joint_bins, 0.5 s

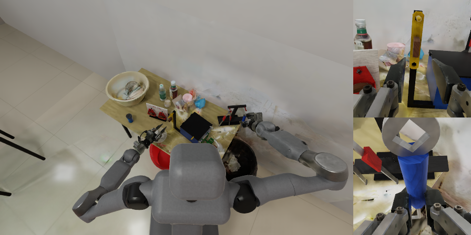R joints -93 -18 36 104 106 -20 8, 535 -405 160, 60 11 -80, 19 -98 0, 18. L joints 75 -34 -13 -110 -46 -18 15, 472 162 195, 76 -65 0, -65 -76 3, 34. Camera -101 48 1292, 51 2 -86, 2 -100 -1

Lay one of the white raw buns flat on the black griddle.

111 121 140 120 141 135 133 9 128 128 128 128 128 128 128 98
